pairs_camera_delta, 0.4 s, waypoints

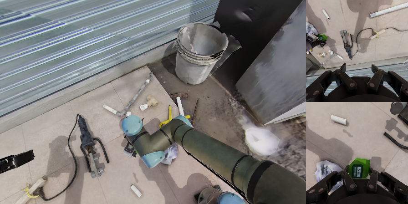R -74 237 828, 0 49 87, -90 -38 22, 68. L -412 170 462, -16 5 99, -94 28 -17, 88. Camera 899, 0 -49 -87

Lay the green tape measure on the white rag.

R: position x=+115 y=+11 z=-17 rotation rx=+0.0 ry=+13.5 rz=+23.8 grip=-41
